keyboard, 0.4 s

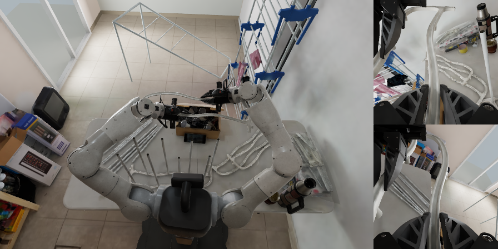R 98 774 679, -78 54 32, 4 -46 89, 14. L 20 820 610, 83 52 21, -7 46 -89, 14. Camera 1379, 1 83 56, 100 -1 0

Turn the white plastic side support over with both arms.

R> a1 r24 s3 i10 q1 l1 x14 L> r12 w4 i10 q1 l1 x14
